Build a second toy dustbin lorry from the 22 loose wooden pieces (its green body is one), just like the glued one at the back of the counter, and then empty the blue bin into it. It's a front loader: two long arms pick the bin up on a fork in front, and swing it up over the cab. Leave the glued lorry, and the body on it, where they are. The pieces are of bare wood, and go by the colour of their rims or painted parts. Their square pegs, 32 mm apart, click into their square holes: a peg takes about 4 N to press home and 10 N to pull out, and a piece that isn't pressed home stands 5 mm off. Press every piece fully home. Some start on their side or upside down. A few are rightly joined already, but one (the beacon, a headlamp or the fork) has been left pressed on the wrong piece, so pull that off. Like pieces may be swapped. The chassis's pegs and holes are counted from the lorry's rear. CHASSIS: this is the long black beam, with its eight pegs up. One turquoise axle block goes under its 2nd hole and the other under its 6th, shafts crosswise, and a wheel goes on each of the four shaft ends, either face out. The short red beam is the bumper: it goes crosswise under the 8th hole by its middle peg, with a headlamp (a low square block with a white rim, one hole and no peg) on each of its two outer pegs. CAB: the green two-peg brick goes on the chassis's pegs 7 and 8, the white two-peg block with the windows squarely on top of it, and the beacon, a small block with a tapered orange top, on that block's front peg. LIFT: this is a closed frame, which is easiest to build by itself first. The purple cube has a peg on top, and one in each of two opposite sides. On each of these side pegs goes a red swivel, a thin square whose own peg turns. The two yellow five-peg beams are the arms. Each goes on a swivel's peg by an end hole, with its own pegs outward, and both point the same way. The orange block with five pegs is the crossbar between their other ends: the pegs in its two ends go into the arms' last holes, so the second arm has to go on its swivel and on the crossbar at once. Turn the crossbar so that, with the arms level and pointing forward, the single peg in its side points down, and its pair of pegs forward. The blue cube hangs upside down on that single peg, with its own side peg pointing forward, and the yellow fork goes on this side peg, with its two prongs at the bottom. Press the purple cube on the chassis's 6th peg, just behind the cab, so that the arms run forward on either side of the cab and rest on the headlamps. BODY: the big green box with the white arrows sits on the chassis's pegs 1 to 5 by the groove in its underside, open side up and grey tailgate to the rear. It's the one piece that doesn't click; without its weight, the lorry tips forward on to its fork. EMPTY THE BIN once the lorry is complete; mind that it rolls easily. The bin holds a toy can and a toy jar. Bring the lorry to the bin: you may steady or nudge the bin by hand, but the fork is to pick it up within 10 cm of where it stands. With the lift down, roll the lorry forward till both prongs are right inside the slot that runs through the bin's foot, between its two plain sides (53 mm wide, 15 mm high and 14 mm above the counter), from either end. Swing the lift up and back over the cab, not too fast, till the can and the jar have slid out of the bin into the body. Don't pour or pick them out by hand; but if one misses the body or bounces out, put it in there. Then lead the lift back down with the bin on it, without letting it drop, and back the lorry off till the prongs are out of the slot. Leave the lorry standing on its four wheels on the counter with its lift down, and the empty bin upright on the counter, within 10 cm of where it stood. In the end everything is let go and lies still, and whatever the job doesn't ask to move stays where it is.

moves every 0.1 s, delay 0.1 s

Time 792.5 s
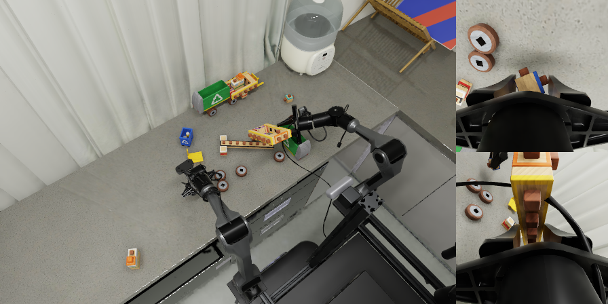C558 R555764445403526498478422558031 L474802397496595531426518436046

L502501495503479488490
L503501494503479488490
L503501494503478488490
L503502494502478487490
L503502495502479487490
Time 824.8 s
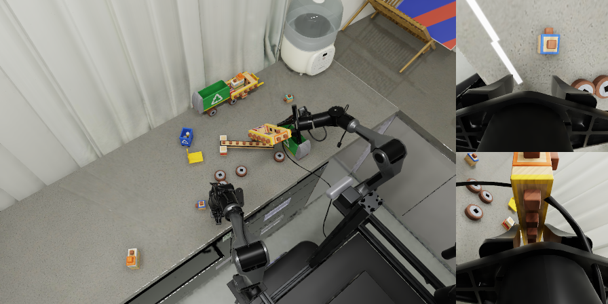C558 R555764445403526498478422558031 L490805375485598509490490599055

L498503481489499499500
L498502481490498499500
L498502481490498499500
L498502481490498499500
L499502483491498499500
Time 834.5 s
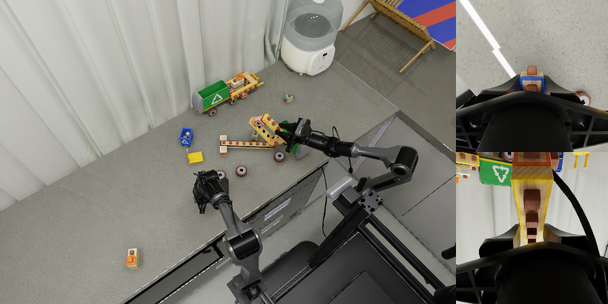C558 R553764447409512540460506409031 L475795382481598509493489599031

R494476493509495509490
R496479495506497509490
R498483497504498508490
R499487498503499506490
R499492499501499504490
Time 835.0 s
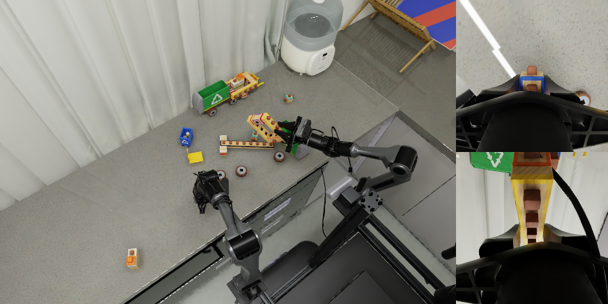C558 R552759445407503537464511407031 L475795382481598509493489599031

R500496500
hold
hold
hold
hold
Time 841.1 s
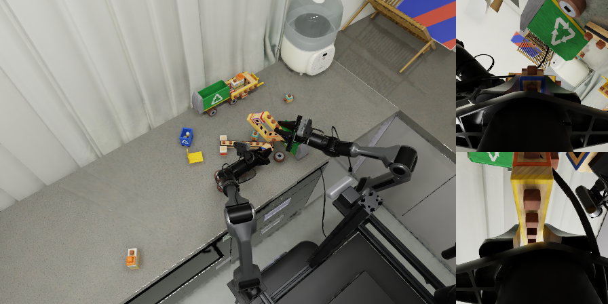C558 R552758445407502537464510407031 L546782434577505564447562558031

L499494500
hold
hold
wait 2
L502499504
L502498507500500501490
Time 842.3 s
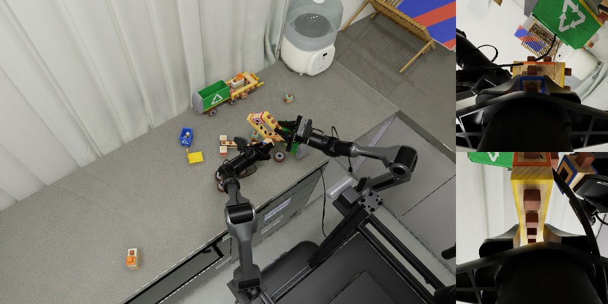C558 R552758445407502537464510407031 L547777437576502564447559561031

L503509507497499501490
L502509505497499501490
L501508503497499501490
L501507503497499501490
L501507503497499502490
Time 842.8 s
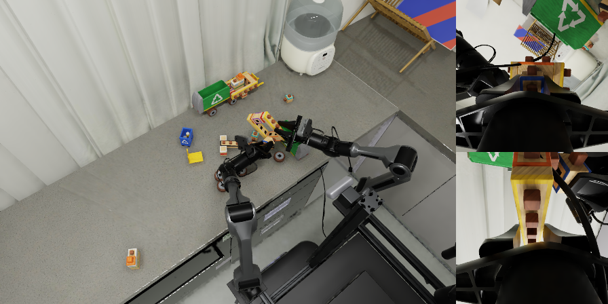C558 R552758445407502537464510407031 L548777438576502564448560561031

L501508503498499502490
L501507502
L500505501
L500503500
hold
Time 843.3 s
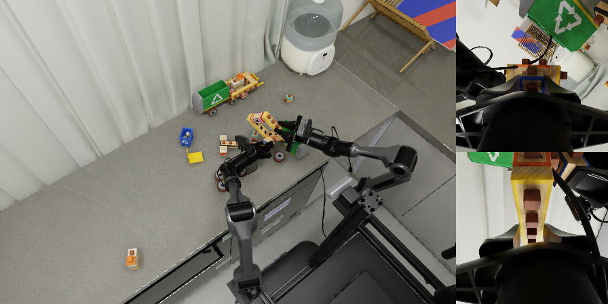C558 R552758445407502537464510407031 L548779439576504565446560559031

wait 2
L502500499
L504500498
L506501497
L506501497
L506500497
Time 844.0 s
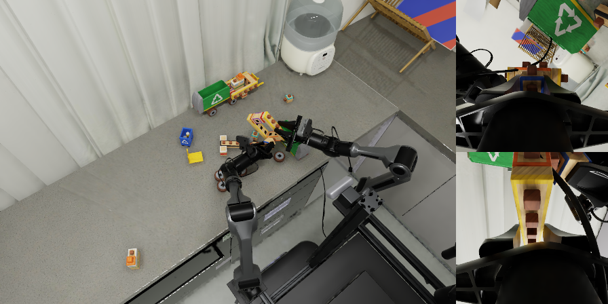C558 R552758445407502537464510407031 L549780439576505564446560559031

L505498497
L506497496
L507497495
L506497496
L505498496
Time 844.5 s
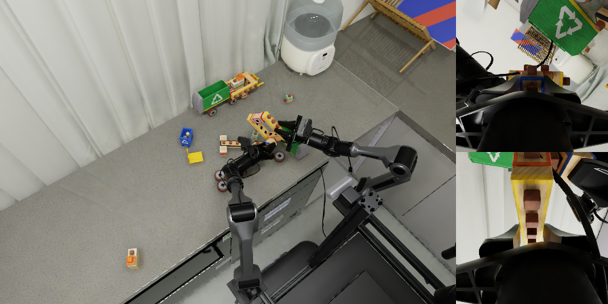C558 R552758445407502537464510407031 L550780438575505565445560558031

L506498496500495497490
L507498496501490496490
L508498497501486496490
L508497497502484496490
L508497497502484496490
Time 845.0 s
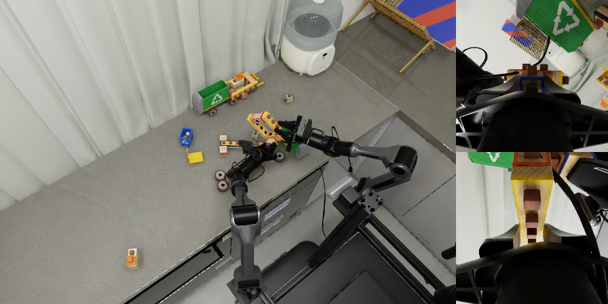C558 R552758445407502537464510407031 L551780439564503577438562549031

L508497497502484496490
L509497497503485497490
L509497497503485497490
L508497496501491495490
L507497496499498493490
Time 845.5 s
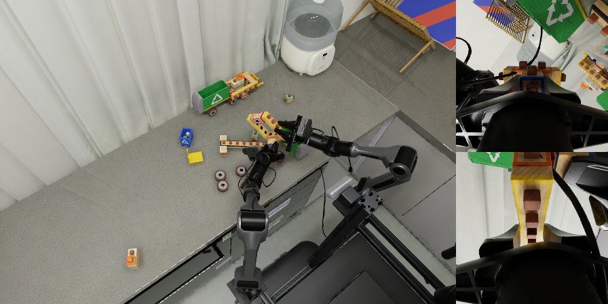C558 R552758445407502537464510407031 L552780439543500590431565533031

L505497498503501502490
L503496499506501510490
L502496500504502506490
L500496501502503499490
L500495501501503497490
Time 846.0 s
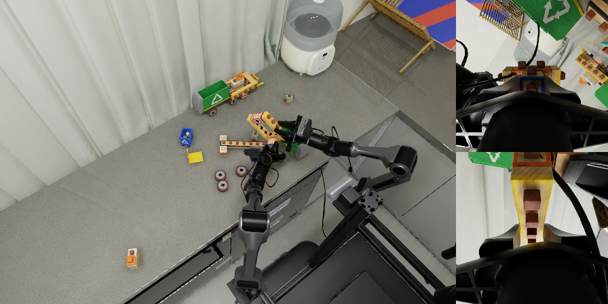C558 R552758445407502537464510407031 L552780439542500591429562532031

L501495500501503498490
L502496500502503500490
L502496500503503501490
L503496500503503501490
L503496500503503501490
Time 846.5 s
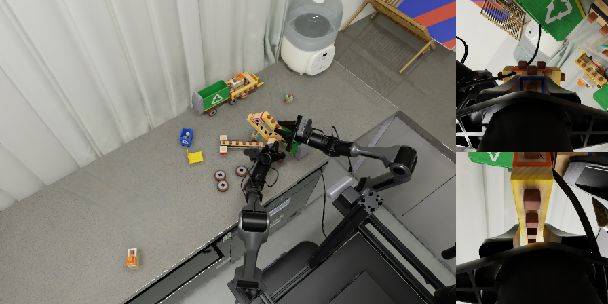C558 R552758445407502537464511407031 L552780439542500591430564532031

L502496499502503500490
L502496499
L502497499
L502497500
L501498500
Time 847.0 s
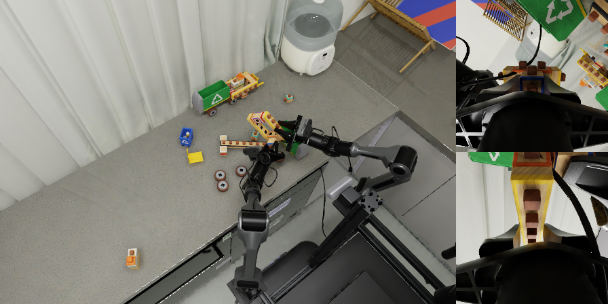C558 R552758445407502537463510407031 L552780439544500590431564534031

L500498500
L500498500
L500498500
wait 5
R498502497 L504490502502501496490
R498502497 L504490502502501496490
R498502497 L503492502502501497490
R498503496 L503492501502501498490
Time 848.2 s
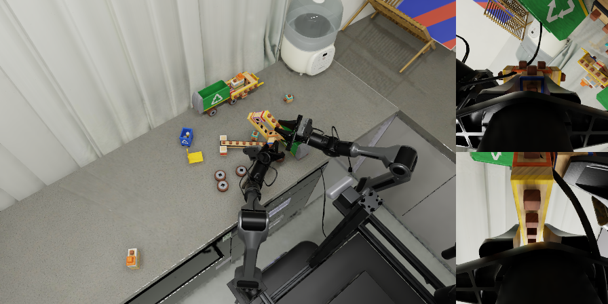C558 R552758446408501538462511408031 L552780440544499590431564535031

R498503495 L503492500502500497490
R498503495 L503492500502500497490
R498503495 L503493500
R498503495 L503493500
R498503496 L503493499
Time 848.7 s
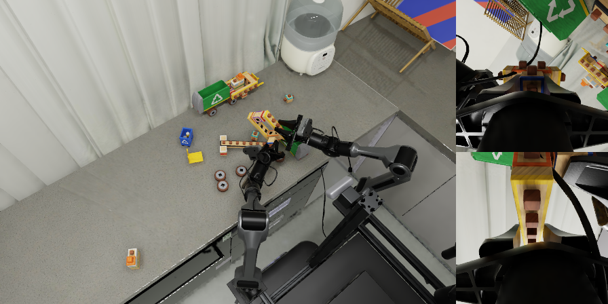C558 R552758446408501538462511408031 L552780440544498590431564535031

R498503496 L502493499
R498503496 L502494499
R498503496 L502494499
R499503496 L502494499
R498503496 L502495499
R498503496 L502495499
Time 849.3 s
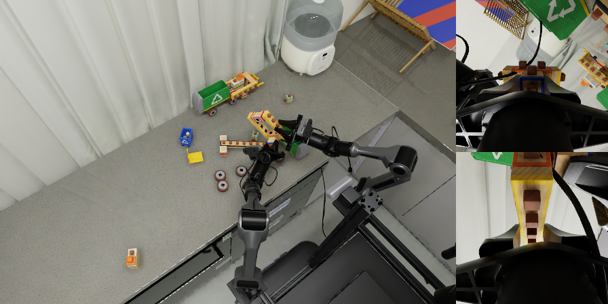C558 R552757446408501538462512408031 L552780440544498590431564535031

R499503496 L502495499
R499503496 L502495499
R499503497 L502495499
R499503497 L502495499
R499503497498498500490 L502495499
R499501496498498501490 L501499500499501498490
R498499496498498501490 L500503501497500498490
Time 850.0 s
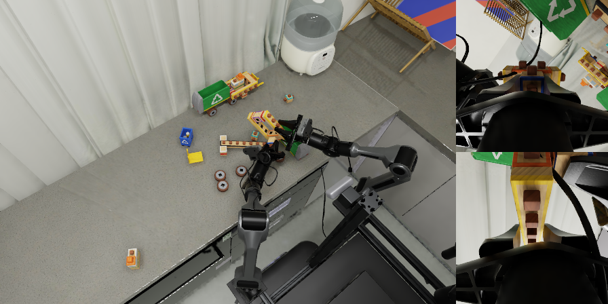C558 R552757446408501538462512408031 L552780440544498590432564535031

R497499493498497502490 L499502502496500495490
R496498490498496503490 L499502502495501493490
R496497490498496502490 L498503502498502497490
R496498490498496502490 L496503503502502502490
R496498491499496502490 L497502503504497506490
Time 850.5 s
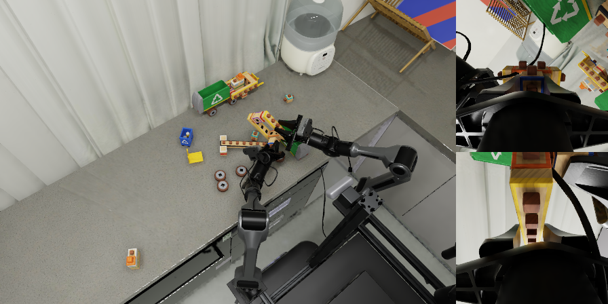C558 R552758445407501537463511408031 L553780440546497589435567536031

R497497491499497502490 L499501503504492509490
R497497492498497502490 L499501503501494513490
R498499494498498502490 L497502502497499516490
R498500494497498502490 L497504501497501509490
R498500495497498501490 L497505502499501503490
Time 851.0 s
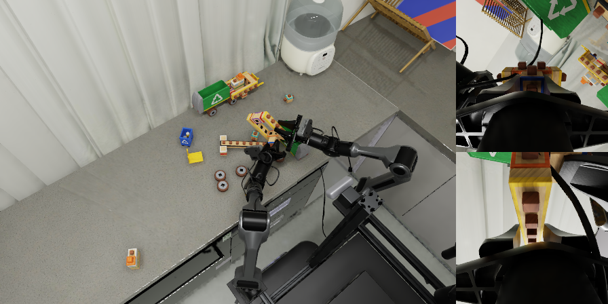C558 R552756445407499536464511407031 L552778440543499591430563534031

R498502495 L498506502499501500490
R498502495 L498506502498501497490
R499503499498500500490 L498506501498501499490
R501504502499501499490 L498506500499500502490
R501503503 L498505500
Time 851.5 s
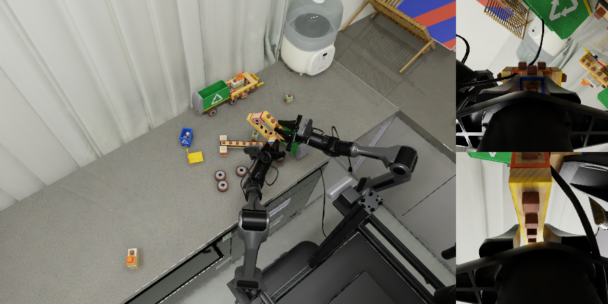C558 R552757445407500536464511407031 L553779440543498590432564534031

R502504505500502499490 L497508499498500502490
R504503508500503498490 L496510498497500501490
R505504510500504498490 L495513498495500501490
R506504512501505498490 L495515497494500500490
R506503512501505498490 L495514497495500501490
R506503512502504498490 L494514498498500506490
R506502511502504498490 L494513498502500511490
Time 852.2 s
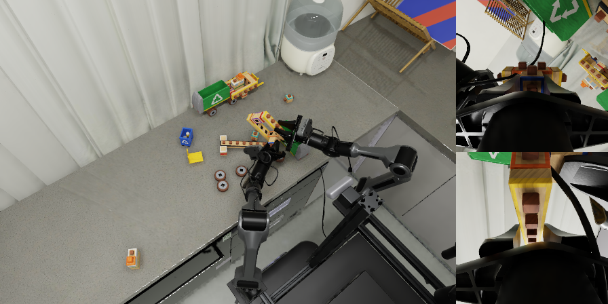C558 R552757445407500537463510408031 L553779440544498590433566534031

R506502511502504498490 L494513498499499508490
R506502511502504498490 L494513498497498505490
R506502512502504498490 L494514498496498504490
R505503510502503498490 L494514498496499505490
R505502509501503498490 L494514498496499505490
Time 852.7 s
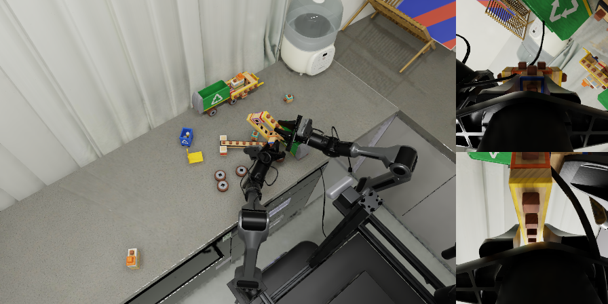C558 R552757445407500537463510408031 L553779440544498590432565535031

R505502509501503498490 L494514498496499505490
R504502508501503498490 L494514498496499505490
R504502508502502498490 L494513498497499505490
R504501507502502498490 L496512498497499504490
R504500507502502498490 L496511498498499504490
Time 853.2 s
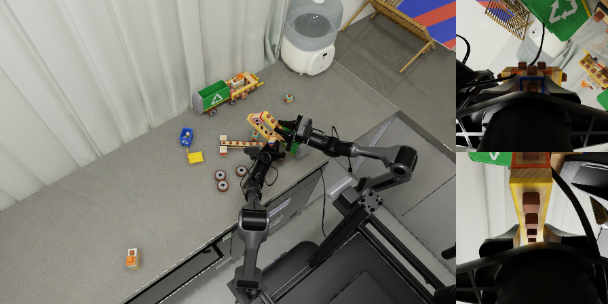C558 R552757445407501537463509408031 L553779440544499590432565534031

R503500506503502498490 L496511498498499504490
R503500506503502499490 L496510498498499504490
R503500506503502499490 L496511498498499504490
R503500506503502498490 L496511498498499504490
R503500506503502498490 L496511498498499504490
R503500506502502498490 L496510498498499504490
R503500506503502499490 L496511498498499504490
R503500506502502499490 L496510498498499504490
R503500506502502499490 L496510498498499504490
R503500506502502499490 L496510498498499504521
R503500506502502499490 L496510498498499504521
R503500505502502499490 L496510498498499504517
R496498494 L499505500
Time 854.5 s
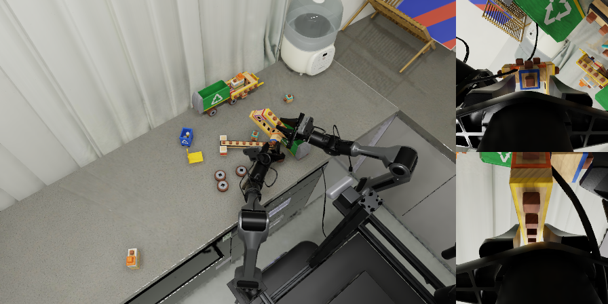C558 R554758450409503542458514410031 L551782439543502590429562532050

R493498490499496502490 L502501501
R494498491499497502490 L503499501
R495497492499497502490 L503499501
R498497495 L503499501
R499497498 L503499501
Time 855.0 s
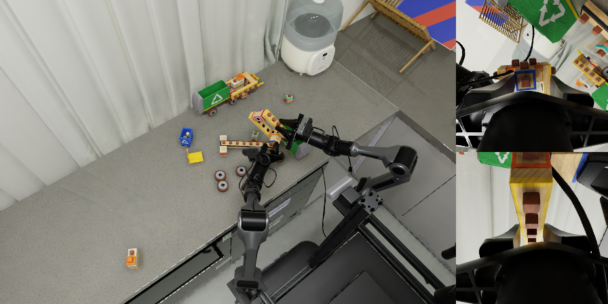C558 R553758448408503540460512409031 L551782439543502590429562532051

R499497498 L502499501
R500498499
hold
hold
hold
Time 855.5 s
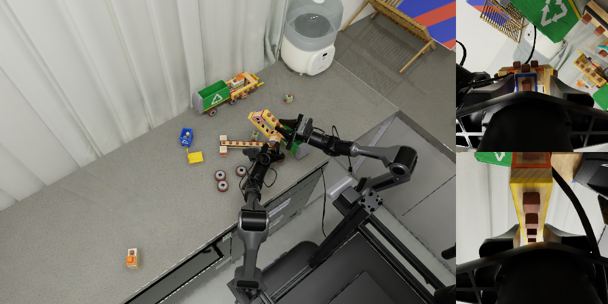C558 R553758447408502539461511409031 L551782439543502590429563532051

hold
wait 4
L494501489500500500534
L489502479499500500534
L483502469499499501519
L480499465500498502500
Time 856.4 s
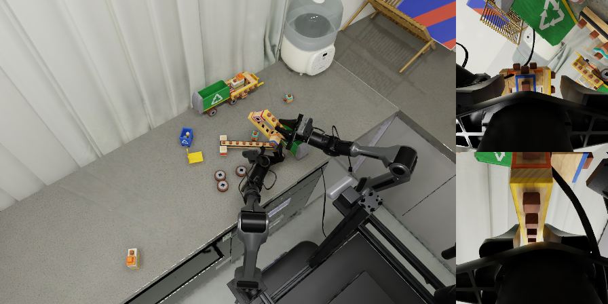C558 R553758447408502539461511409031 L550784434543505590429563531084

L474500473499494508500
L470503482497490514500
L465508491494487518500
L458514497492485518500
L453517501490484518500
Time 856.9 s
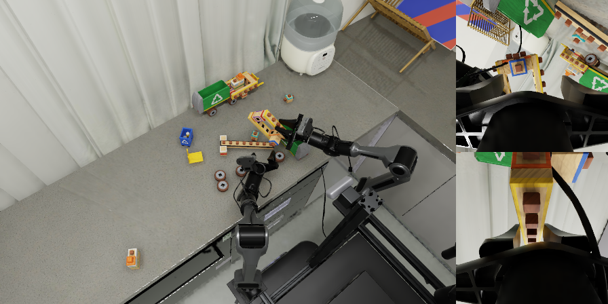C558 R553758447408502539461511409031 L538783427531514594416550520084

L451518504489484517500
L450516507488485517500
L451513509488486516500
L464510506491490511500
L465512506490492510500
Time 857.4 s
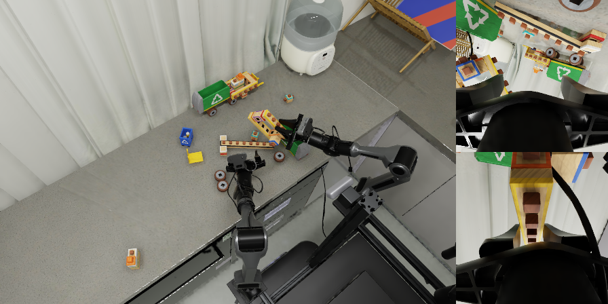C558 R553758447408502539461511409031 L520787429508532594405531497084

L462516508488492510500
L464515508488492510500
L462516508487493510500
L459516509486493510500
L466514507488494508500
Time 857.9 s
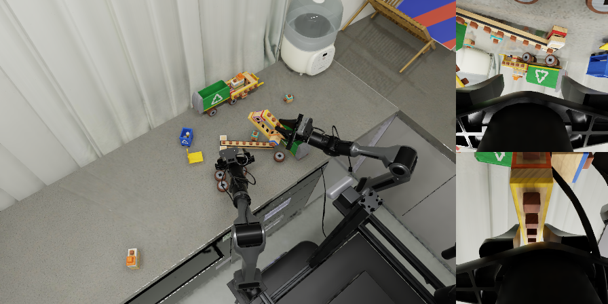C558 R553758447408502539461511409031 L506791433494545589403519484084

L465515506486496508500
L465514506486497507500
L466513506486497507500
L472512504488498505500
L476510502489498503500
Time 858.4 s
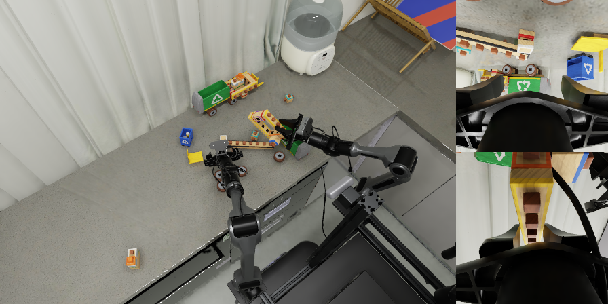C558 R553758447408502539461511409031 L493795437486558580403508477084

L480508501490500503500
L483507500491501503500
L485506499492501502500
L487505499493501502500
L488504498493500501500
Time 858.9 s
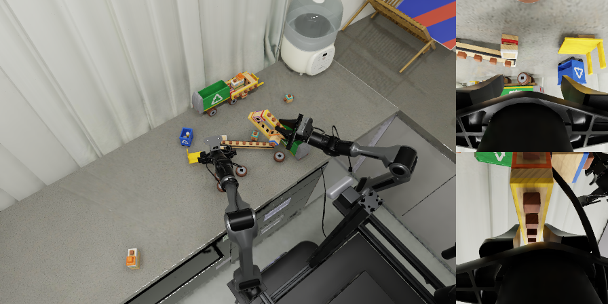C558 R553758447408502539461511409031 L487797439485566573403503477084

L489504498493500501500
L489504498494500501500
L490503497495500501500
L493502496496500501500
L495501495
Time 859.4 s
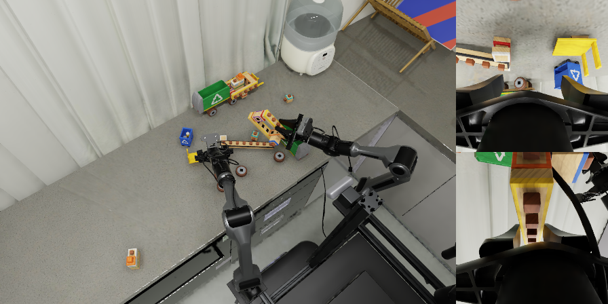C558 R553758447408502539461511409031 L485798440485570570402501478084

L497501495
L497500495
L497500495
L497500496
L497499497
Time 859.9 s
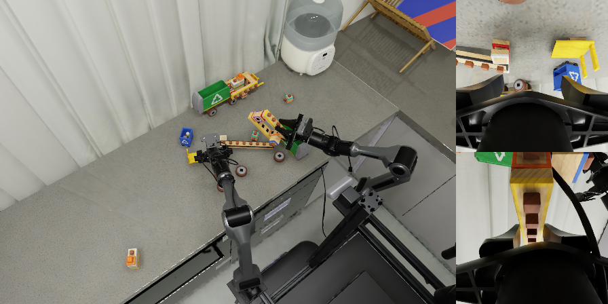C558 R553758447408502539461511409031 L484799439485571569403501478084

L498498498
L499498499
hold
L500498500
hold
hold
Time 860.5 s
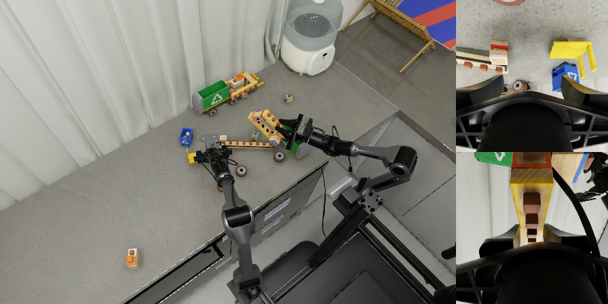C558 R553758447408502539461511409031 L484798438484571569403500478084

hold
L487503498
L473506496
L463509495
L458511495
L465517500
L472521504
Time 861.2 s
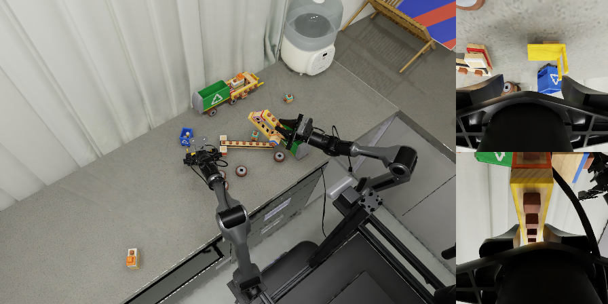C558 R553758447408502539461511409031 L470801435484572568402499478084

L484525511
L492524514502499500500
L497521514
L499512511
L501509510
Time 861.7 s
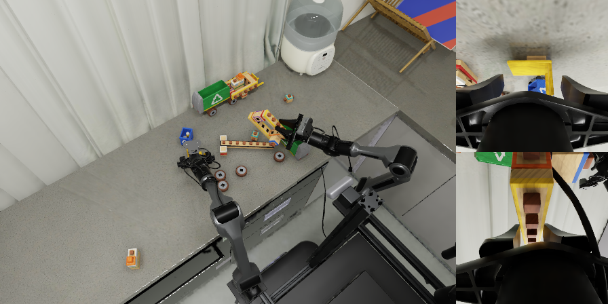C558 R553758447408502539461511409031 L465811438484572567402499478084

L501508510
L501508510
L501508510
L502505508
L502504508
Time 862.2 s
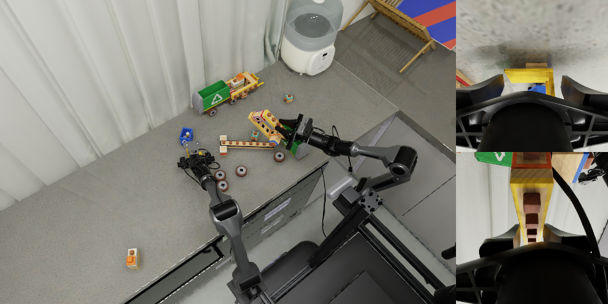C558 R553758447408502539461511409031 L465814440484572567402498478084

L502505508
L502506508
L502505508
L503502507
L503499506
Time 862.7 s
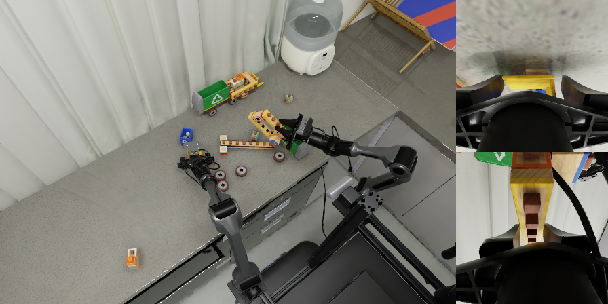C558 R553758447408502539461511409031 L464817441484572567402498478084

L503497505
L502497505
L502497505
L502498504
L502499502
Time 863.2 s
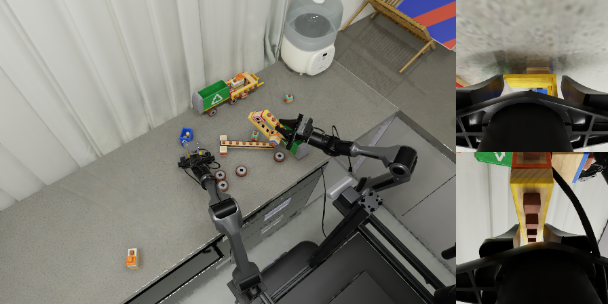C558 R553758447408502539461511409031 L465816442484571569403499478084

hold
hold
hold
L500501500500500500460
L500501499500500500460
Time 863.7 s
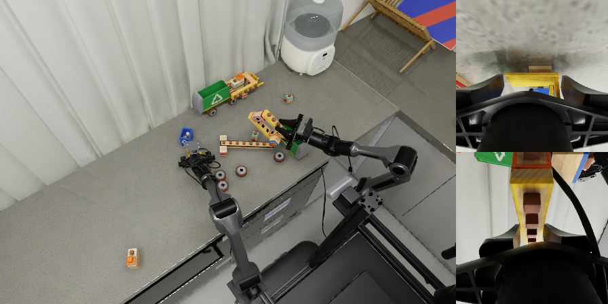C558 R553758447408502539461511409031 L465816442484571569403500478070

L500501499500500500460
L500501499499500500460
L500501499499500500460
L500501499499500499460
hold
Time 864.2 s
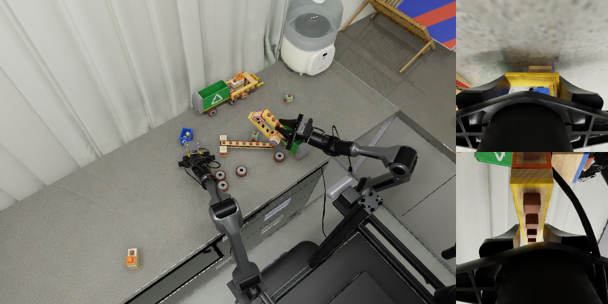C558 R553758447408502539461511409031 L465816442484571569403500478065

hold
hold
hold
hold
hold
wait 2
